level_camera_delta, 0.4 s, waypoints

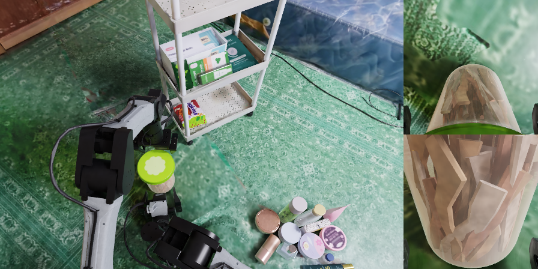R -155 875 297, -13 14 98, 99 -1 14, 98. L -158 771 418, -2 100 -2, 100 2 -4, 98. Camera 907, 0 85 53, 100 0 0

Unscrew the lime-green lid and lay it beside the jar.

R500501510499500499500 L501500500500500499501
